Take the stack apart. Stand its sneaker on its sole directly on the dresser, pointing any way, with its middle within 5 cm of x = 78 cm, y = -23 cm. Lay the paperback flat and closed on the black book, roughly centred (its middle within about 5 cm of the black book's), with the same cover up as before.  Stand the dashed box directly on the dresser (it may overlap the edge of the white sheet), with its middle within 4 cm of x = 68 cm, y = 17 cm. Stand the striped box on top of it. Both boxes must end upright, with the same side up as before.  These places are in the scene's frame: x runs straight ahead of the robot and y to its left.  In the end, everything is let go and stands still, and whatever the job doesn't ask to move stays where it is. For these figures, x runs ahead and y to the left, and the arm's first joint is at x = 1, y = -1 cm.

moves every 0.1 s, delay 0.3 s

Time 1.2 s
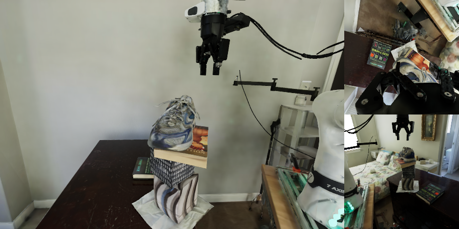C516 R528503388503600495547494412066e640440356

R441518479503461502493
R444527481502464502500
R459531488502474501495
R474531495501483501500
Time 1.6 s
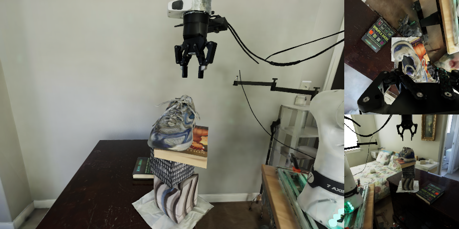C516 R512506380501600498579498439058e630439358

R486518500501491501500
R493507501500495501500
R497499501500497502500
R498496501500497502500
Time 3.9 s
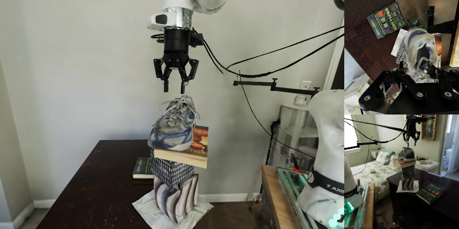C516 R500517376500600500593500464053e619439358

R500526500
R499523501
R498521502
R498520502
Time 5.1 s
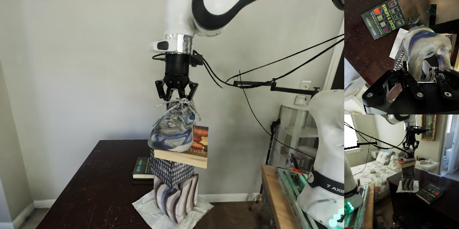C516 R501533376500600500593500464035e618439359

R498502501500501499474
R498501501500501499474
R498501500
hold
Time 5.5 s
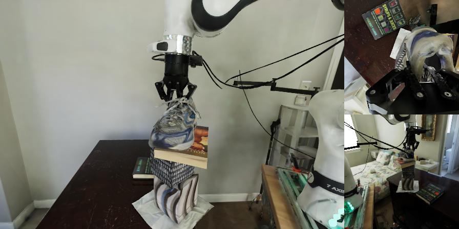C516 R501533376499600500593501464026e617439359

hold
hold
R500492499
R501483499
R501477499
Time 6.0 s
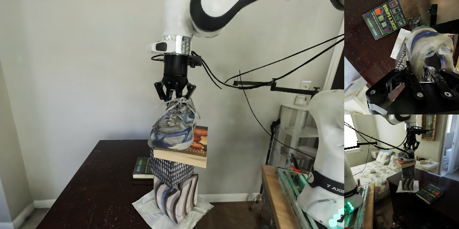C516 R500533376499600500593501463026e617439359

R500471499
R500474499
R501479498
R502484498
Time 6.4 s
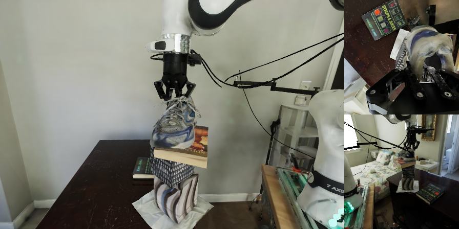C516 R500532376501600500593499463025e616439359

R503487498
R503488498
R502488498
R502489498
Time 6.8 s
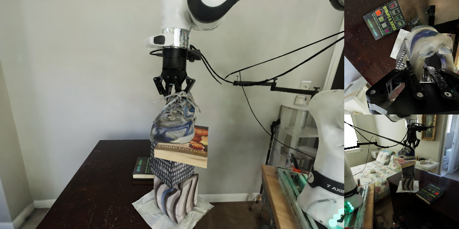C516 R500529377501600500593499463025e616439359

R503491499
R503494499
R503497500
hold
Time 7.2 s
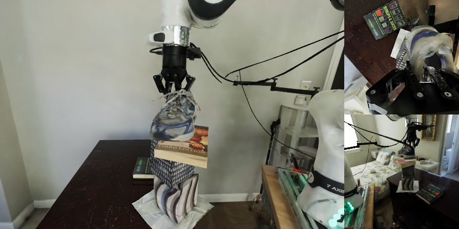C516 R500527376501600500593499463025e616439358

R501503500
R501504500
R501504500
R500503500
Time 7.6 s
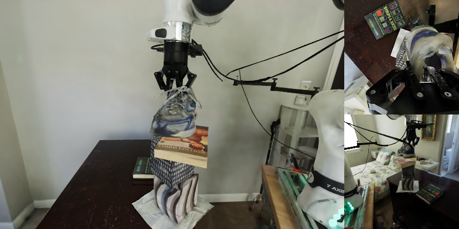C516 R500525376500600500593500463025e618439358

R500502500
hold
hold
hold
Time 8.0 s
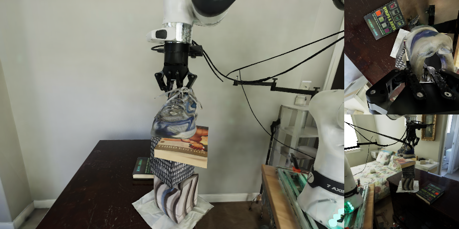C516 R501526376501600500593499463025e618439358

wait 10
R497498515500502500490
R495496530500504500490
R491493554500509500490
R486491573500513500490
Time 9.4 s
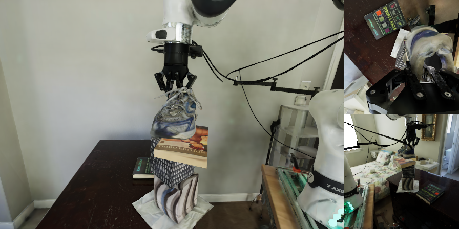C516 R500526376500600500593500463025e618439359

R481493587500517499490
R478496592500520498490
R476502592499522498490
R476507590499524497490
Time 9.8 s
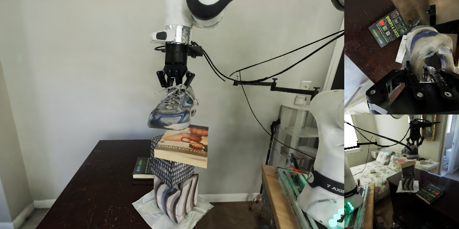C516 R500524391498600501588502453025e616440360

R476515588498527496490
R476520586498528496490
R476530583499530496490
R476538581499530496490
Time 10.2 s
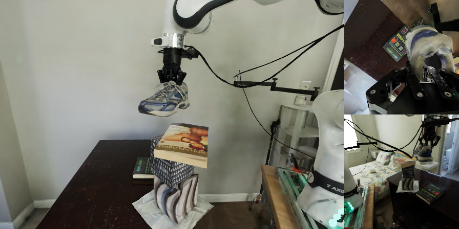C516 R496525418497600501575503434025e605442365

R477549575499531496490
R477557571500531497490
R478566564500530497490
R478572558501530498490
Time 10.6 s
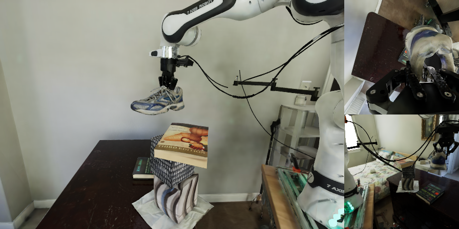C516 R492534443498600500552501414025e590450373

R479576553501528498490
R480578550501527498490
R481580548502526498490
R482581547502524499490
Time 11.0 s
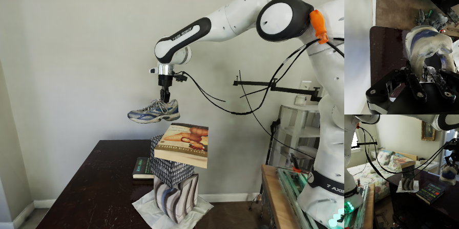C516 R489553461499600499523499403025e576462382

R482579542502521499490
R483577536502518499490
R484563526501513499490
R484551517501509500490
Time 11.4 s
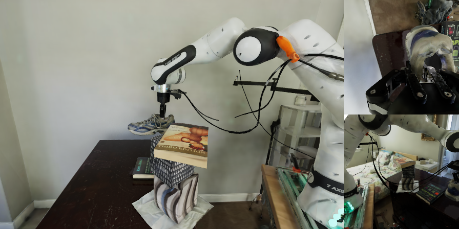C516 R487578474500600499496499400025e567478391

R485535510501504500490
R486524505
R488517502
R489515501
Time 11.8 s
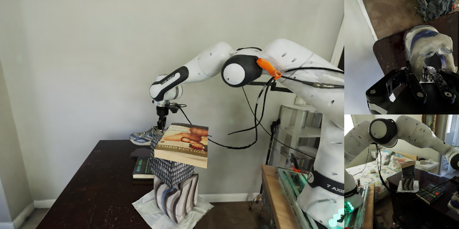C516 R486598481501600499481499402025e563493398

R491510501
R492507501
R493504501501500500529
R494503500500500500529
